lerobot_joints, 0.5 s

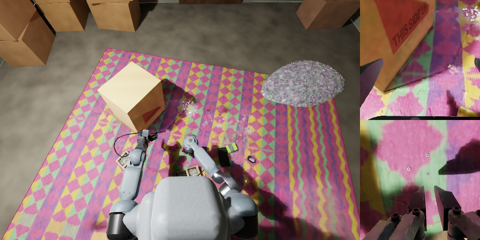R joints -43 81 -9 71 101 -37 76, 409 -72 51, 1 2 -100, -34 -94 -2, 14. L joints 70 -73 -25 -101 -16 35 0, 548 217 242, 82 -13 -56, -16 -99 0, 101. Camera 48 20 1440, 44 -2 -90, -3 -100 1
{"right_j1.pos": -43.1, "right_j2.pos": 80.6, "right_j3.pos": -9.3, "right_j4.pos": 71.0, "right_j5.pos": 100.8, "right_j6.pos": -36.6, "right_j7.pos": 76.3, "right_grip.pos": 14, "left_j1.pos": 70.2, "left_j2.pos": -72.6, "left_j3.pos": -24.7, "left_j4.pos": -101.0, "left_j5.pos": -15.7, "left_j6.pos": 34.9, "left_j7.pos": 0.4, "left_grip.pos": 100}

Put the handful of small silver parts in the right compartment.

{"right_j1.pos": -40.2, "right_j2.pos": 80.6, "right_j3.pos": -13.2, "right_j4.pos": 65.8, "right_j5.pos": 101.4, "right_j6.pos": -34.9, "right_j7.pos": 73.2, "right_grip.pos": 13, "left_j1.pos": 70.2, "left_j2.pos": -72.6, "left_j3.pos": -24.7, "left_j4.pos": -101.0, "left_j5.pos": -15.7, "left_j6.pos": 34.9, "left_j7.pos": 0.4, "left_grip.pos": 100}
